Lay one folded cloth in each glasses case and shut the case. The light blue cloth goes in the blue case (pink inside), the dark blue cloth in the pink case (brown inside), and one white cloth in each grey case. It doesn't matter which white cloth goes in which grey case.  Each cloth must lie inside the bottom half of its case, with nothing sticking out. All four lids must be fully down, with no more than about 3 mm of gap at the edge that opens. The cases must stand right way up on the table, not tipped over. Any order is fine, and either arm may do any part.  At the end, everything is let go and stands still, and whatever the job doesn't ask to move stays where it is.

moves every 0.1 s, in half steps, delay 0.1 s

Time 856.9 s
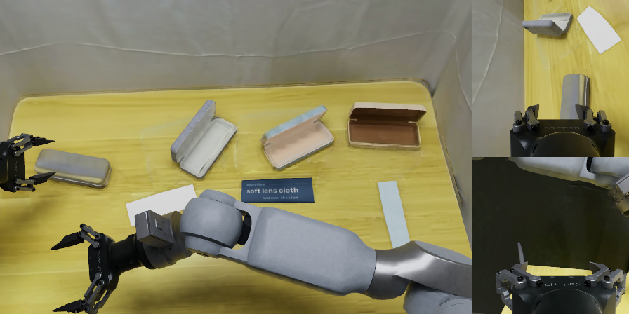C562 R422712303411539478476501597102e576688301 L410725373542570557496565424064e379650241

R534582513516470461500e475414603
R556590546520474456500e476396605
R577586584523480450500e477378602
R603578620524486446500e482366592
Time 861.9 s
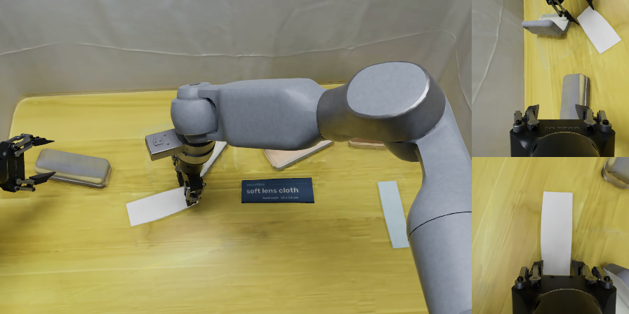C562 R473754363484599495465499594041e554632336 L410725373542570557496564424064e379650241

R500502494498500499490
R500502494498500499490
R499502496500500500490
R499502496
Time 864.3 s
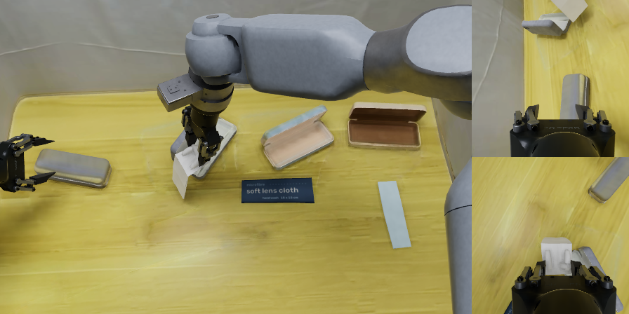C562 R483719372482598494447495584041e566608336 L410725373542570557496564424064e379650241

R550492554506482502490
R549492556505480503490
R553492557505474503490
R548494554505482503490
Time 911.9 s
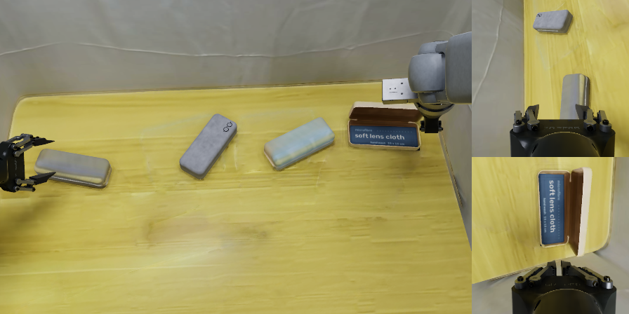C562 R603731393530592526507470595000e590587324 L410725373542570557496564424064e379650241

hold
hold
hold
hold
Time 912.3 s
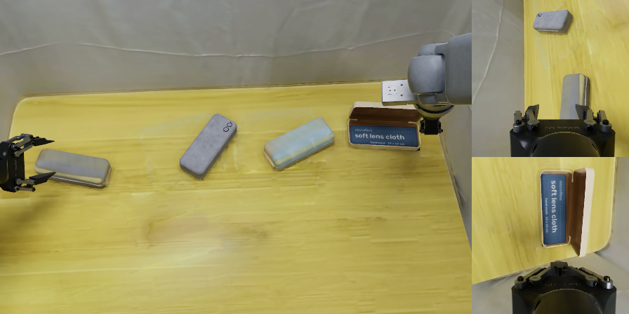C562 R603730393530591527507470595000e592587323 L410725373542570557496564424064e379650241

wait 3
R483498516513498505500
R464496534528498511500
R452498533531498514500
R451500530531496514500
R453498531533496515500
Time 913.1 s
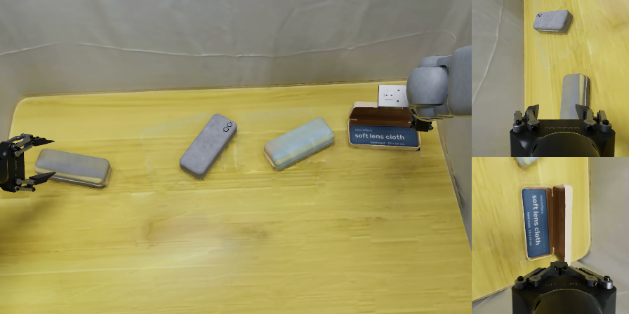C562 R596729402522585548508449586000e597589321 L410725373542570557496564424064e379650241

R453502529531496516500
R459508537526496513500
R468508552522498510500
R485518550513500505500
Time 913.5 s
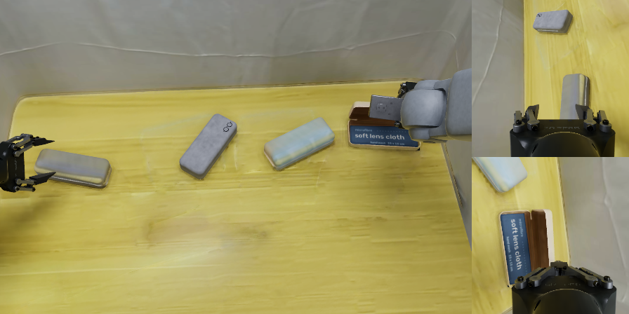C562 R588729410513575565511434574000e601594321 L410725373542570557496564424064e379650241

R499530543
R502532515
R501526490
R498522468
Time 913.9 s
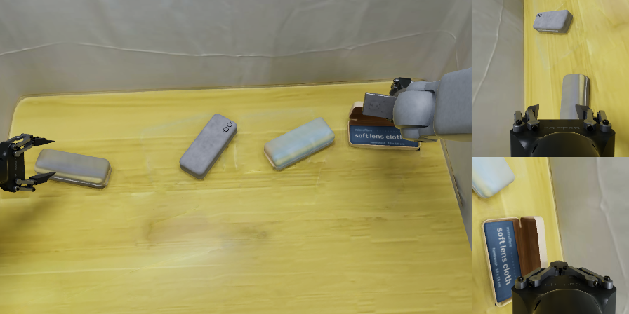C562 R588733415513573567512432572000e600599324 L410725373542570557496564424064e379650241

R496518462
R496518460
R497522456
R497532448
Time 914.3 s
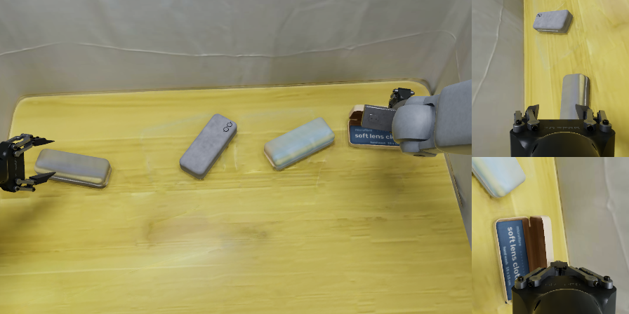C562 R587735409513573567512431572000e601601323 L410725373542570557496564424064e379650241

R499536448
R499544450e496516507
R500548454e491522510
R498546467
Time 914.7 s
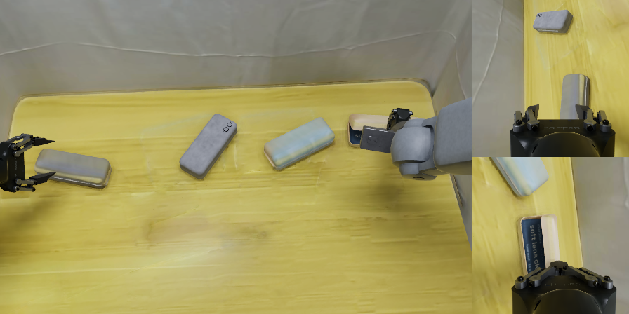C562 R587742401513573567512431572000e602603323 L410725373542570557496564424064e379650241

R500544477
R498524491
R500508500
R500470494498500501540
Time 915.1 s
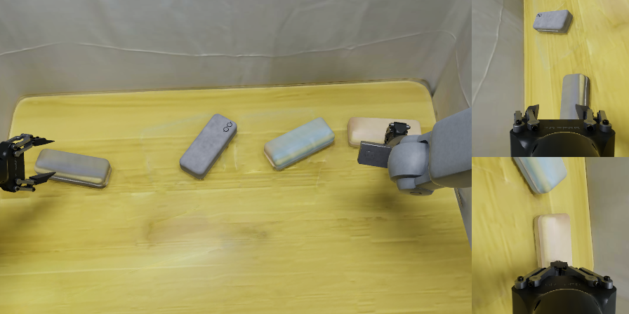C562 R587746398513573567512432572000e602604324 L410725373542570557496564424064e379650241

R499434487498500501540
R495402486500500500540
R491394479500498500540
R490402477499498502540
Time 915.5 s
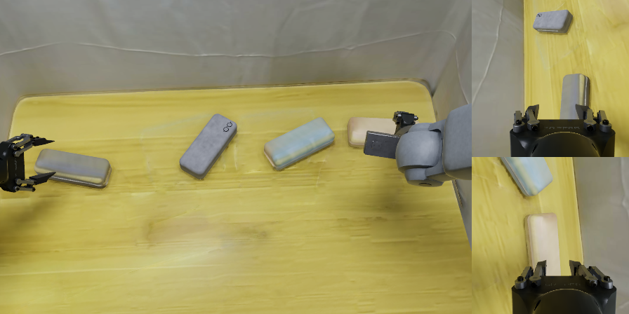C562 R586730395513574566511433573050e606594318 L410725373542570557496564424064e379650241

R494412476499500502538
R494418476500500500529
R493416478502500501517
R493416478500500500514
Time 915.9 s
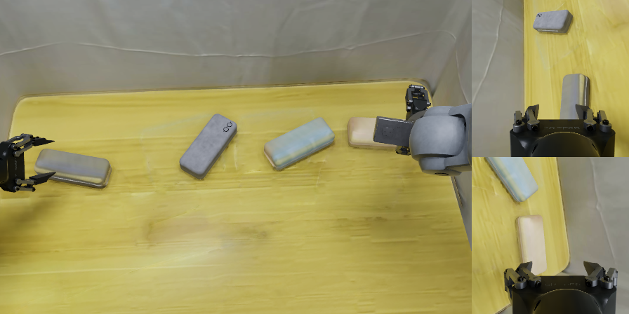C562 R585713391513574566512432573093e610580308 L410725373542570557496564424064e379650241

R493416478500500500508e493428448
R495448486500500500505e490452468
R498482493
R501502496
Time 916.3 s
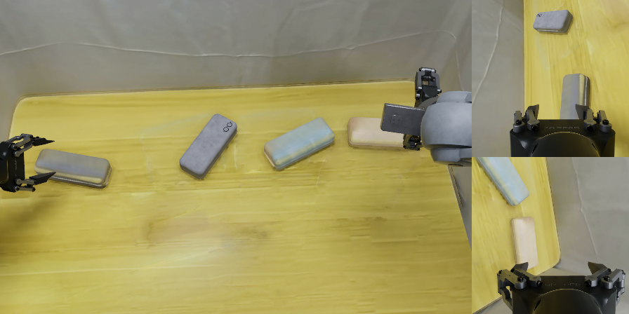C562 R584702388513574566512433573100e610571301 L410725373542570557496564424064e379650241

hold
hold
hold
hold
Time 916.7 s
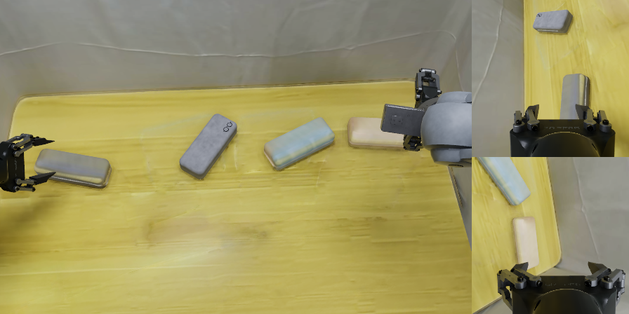C562 R584702388513574566512433573100e610571301 L410725373542570557496564424064e379650241

hold
hold
hold
hold
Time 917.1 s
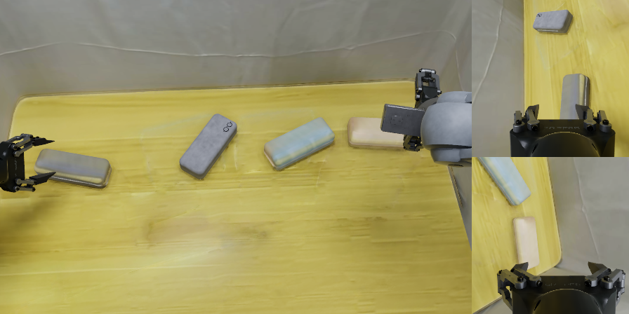C562 R584702388513574566512433573100e610571301 L410725373542570557496564424064e379650241

hold
hold
hold
hold
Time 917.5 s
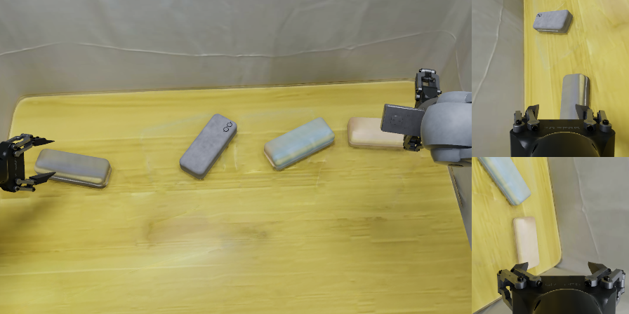C562 R584702388513574566512433573100e610571301 L410725373542570557496564424064e379650241

done
